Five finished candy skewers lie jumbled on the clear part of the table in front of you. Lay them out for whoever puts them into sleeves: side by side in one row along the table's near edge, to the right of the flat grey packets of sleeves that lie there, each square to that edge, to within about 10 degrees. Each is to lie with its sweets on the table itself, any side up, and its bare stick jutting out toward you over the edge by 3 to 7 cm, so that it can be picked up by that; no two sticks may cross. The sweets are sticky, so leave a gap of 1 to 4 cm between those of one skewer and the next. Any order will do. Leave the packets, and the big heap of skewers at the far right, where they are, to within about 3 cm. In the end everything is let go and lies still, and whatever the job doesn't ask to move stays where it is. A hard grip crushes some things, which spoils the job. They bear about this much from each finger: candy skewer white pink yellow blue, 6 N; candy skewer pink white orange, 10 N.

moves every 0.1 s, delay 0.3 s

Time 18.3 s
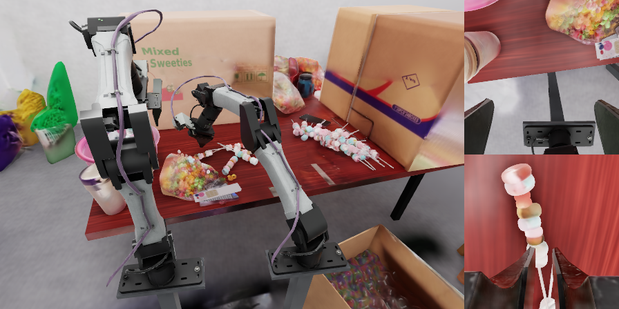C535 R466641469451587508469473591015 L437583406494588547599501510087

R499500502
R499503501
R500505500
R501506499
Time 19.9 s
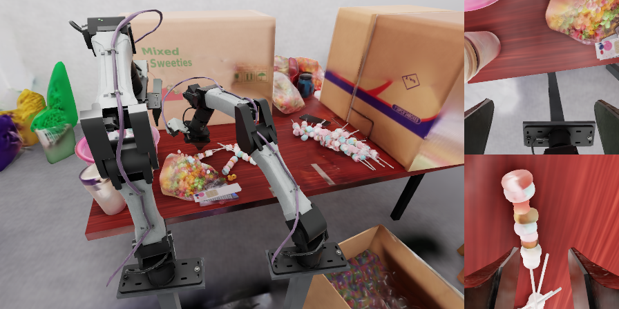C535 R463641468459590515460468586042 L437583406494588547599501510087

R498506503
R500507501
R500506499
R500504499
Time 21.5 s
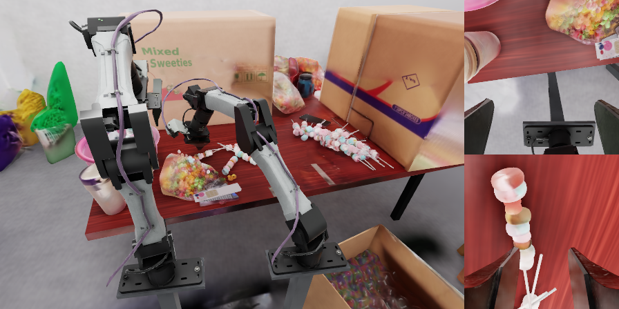C535 R463642470459589518460465585042 L437583406494588547599501510087

hold
R500503497498500497500
R501506494497501495500
R501511495497501495500
R501512494497500496500
R501515494496500496500
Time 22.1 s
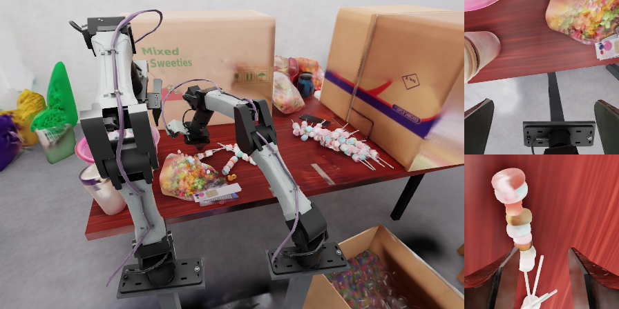C535 R463644470459590517460466585042 L437583406494588547599501510087

R502520494495500496500
R502521493495500496500
R502518493496500496500
R501509495497500497500
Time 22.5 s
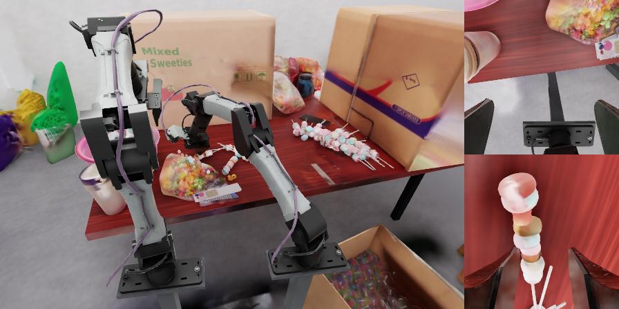C535 R463650470463592514459470586042 L437583406494588547599501510087

R501506495498500498500
R500503496
R501503495
R501503494498500498500
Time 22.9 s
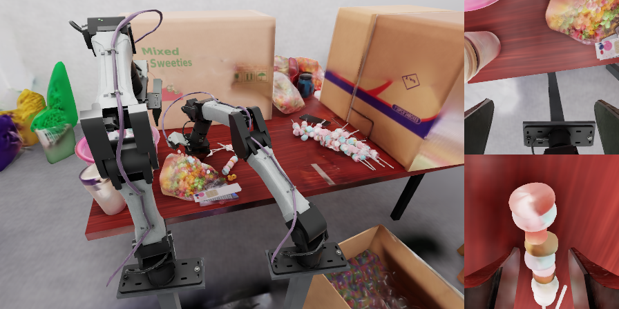C535 R463656469465593511458474587042 L437583406494588547599501510087

R501503494498500498500
R501503494498500498500
R501503494498500498500
R501503495
R501502495
R501502495
R501502496
R501502496
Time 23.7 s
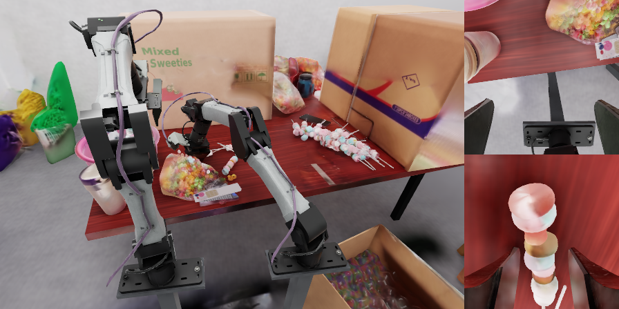C535 R463656469465593511458474587042 L437583406494588547599501510087

R501502496
R501502496
R501502496
R501502496
R501502497
R501502498
R500503497498500499495
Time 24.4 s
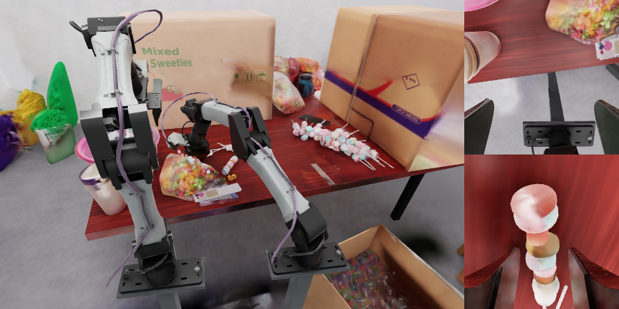C535 R463656469466593511458474587042 L437583406494588547599501510087

R500504497498500499495
R499504498499501500494
R498504499500501500494
R498504499500501500494
R498504500500501501494
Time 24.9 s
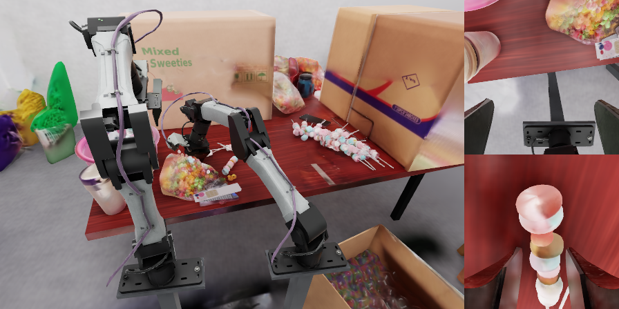C535 R464657468467594510457476587037 L437583406494588547599501510087

R498503502500501501494
R498503502501501501494
R497503503501501501494
R497502504501501502494
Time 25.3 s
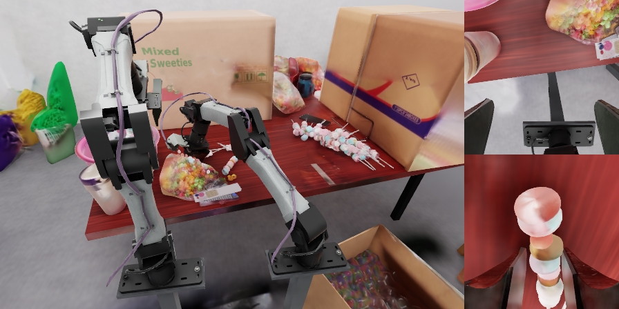C535 R464657467468594509457477587029 L437583406494588547599501510087

R497502504501500501494
R497502504502500502494
R497502504502500502494
R498502504501500501495
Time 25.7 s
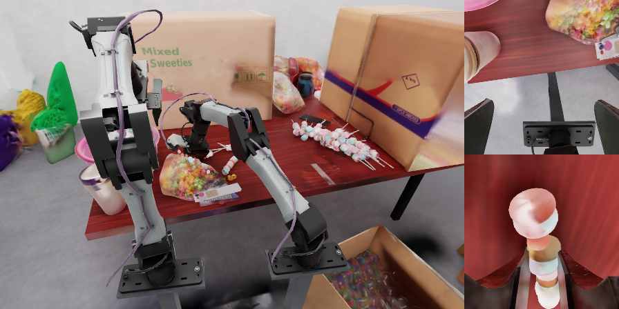C535 R464657466468594508457478588022 L437583406494588547599501510087

R498502504501500501495
R498502504501500501507
R498502504
R498502504
